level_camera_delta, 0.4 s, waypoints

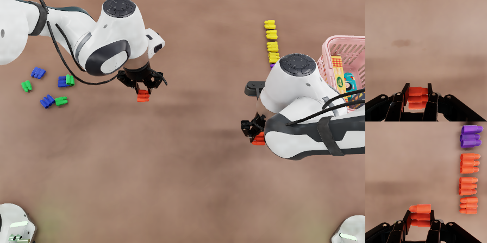R 237 825 282, 1 99 -11, 100 -1 -2, 36. L -126 811 444, 3 100 -2, 100 -3 -8, 36. Camera 892, 0 93 38, 100 0 0

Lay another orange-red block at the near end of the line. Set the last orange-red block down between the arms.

R578499456502498501464 L572517509502492503465
